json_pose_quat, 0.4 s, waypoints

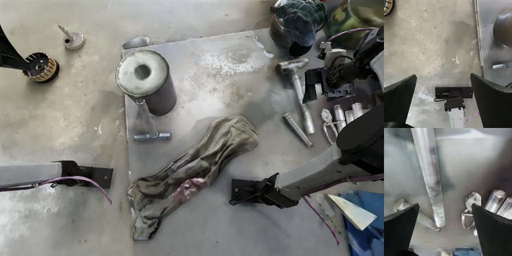R 346 -517 66, 15 -2 -99, 15 -99 5, 85. L 275 378 304, 44 0 -90, 1 -100 0, 87. Camera 71 -99 630, 23 5 -97, 8 -100 -3
{"right": {"position": [0.346, -0.517, 0.066], "rotation": [0.018, 0.994, 0.077, 0.074], "gripper": 0.085}, "left": {"position": [0.275, 0.378, 0.304], "rotation": [0.000, 0.974, 0.008, 0.225], "gripper": 0.087}}

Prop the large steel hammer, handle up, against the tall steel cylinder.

{"right": {"position": [0.347, -0.501, 0.037], "rotation": [-0.005, 0.993, 0.094, 0.076], "gripper": 0.079}, "left": {"rotation": [0.000, 0.974, 0.008, 0.226]}}
